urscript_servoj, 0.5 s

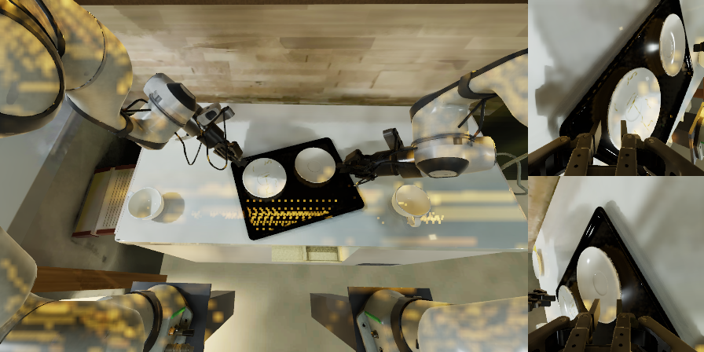R joints -6 15 -2 -148 85 135 -64, 436 -232 59, 25 67 -70, -27 -64 -72, 24. L joints 0 30 -6 -123 -47 123 57, 460 116 49, -30 -63 -71, -32 -64 70, 28. Camera 84 19 709, 44 2 -90, 2 -100 -1
servoj([-0.1022, 0.2681, -0.0271, -2.5783, 1.4908, 2.3508, -1.1230]) # right
rq_move(185) # right
servoj([0.0078, 0.5168, -0.1109, -2.1466, -0.8131, 2.1492, 0.9939]) # left
rq_move(175) # left

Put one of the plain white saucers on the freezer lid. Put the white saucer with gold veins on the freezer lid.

servoj([-0.0928, 0.2940, -0.0240, -2.5692, 1.5244, 2.3787, -1.1525]) # right
servoj([0.0086, 0.5161, -0.1097, -2.1447, -0.8131, 2.1385, 0.9933]) # left
rq_move(173) # left
